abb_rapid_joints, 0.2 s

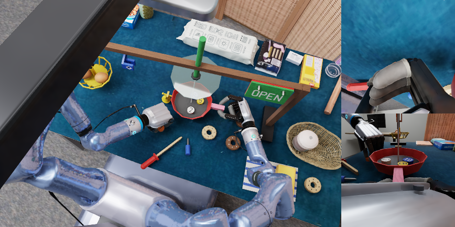R joints 38 -100 9 -44 -97 52 81, 465 -168 66, -12 98 -16, 99 12 0, 17, tips -22 87 131, -28 123 131, -29 83 76, -47 87 73, -63 88 64. L joints -62 -102 -2 -109 32 72 62, 311 25 35, -25 -25 -94, 79 -61 -5, 27, tips 32 85 133, 38 131 131, 36 85 76, 53 87 71, 70 91 66. Camera 21 -129 1083, 32 13 -94, 36 -93 0
T_ROB_R: MoveAbsJ [37.8,-99.8,8.6,-43.9,-97.4,51.6,80.7], vmax, fine, tool0;
T_ROB_R: g_MoveTo 17.0;
T_ROB_R: Set_thumb [-22.5,86.9,131.2];
T_ROB_R: Set_index [-27.6,122.7,130.9];
T_ROB_R: Set_middle [-29.3,83.3,76.2];
T_ROB_R: Set_ring [-47.1,86.6,73.0];
T_ROB_R: Set_little [-63.5,88.0,64.1];
T_ROB_L: MoveAbsJ [-61.9,-101.6,-1.6,-109.1,32.0,72.1,61.6], vmax, fine, tool0;
T_ROB_L: g_MoveTo 26.7;
T_ROB_L: Set_thumb [32.1,84.5,133.0];
T_ROB_L: Set_index [37.5,130.7,131.3];
T_ROB_L: Set_middle [35.9,84.7,76.5];
T_ROB_L: Set_ring [52.9,86.7,71.2];
T_ROB_L: Set_little [70.5,91.1,65.5];

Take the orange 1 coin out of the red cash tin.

T_ROB_R: g_MoveTo 0.0;
T_ROB_R: Set_thumb [-22.5,86.5,131.3];
T_ROB_R: Set_index [-27.5,121.9,130.6];
T_ROB_L: MoveAbsJ [-61.6,-103.1,-1.1,-106.8,32.6,71.3,61.0], vmax, fine, tool0;
T_ROB_L: g_MoveTo 0.0;
T_ROB_L: Set_index [37.5,130.6,131.3];
